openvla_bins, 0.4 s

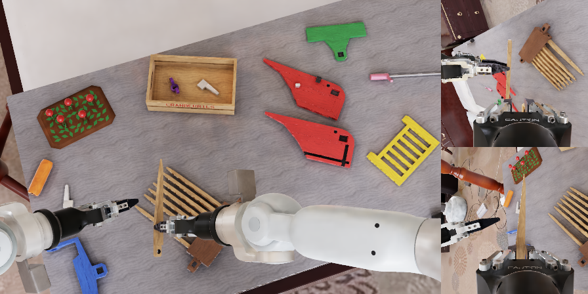R -113 153 1124, -68 11 73, 74 9 67, 17. L -171 105 1115, 66 -18 73, -72 16 68, 23. Camera 1458, 0 -33 -95

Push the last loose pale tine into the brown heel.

128 128 128 128 128 128 0 134 135 123 128 136 130 61
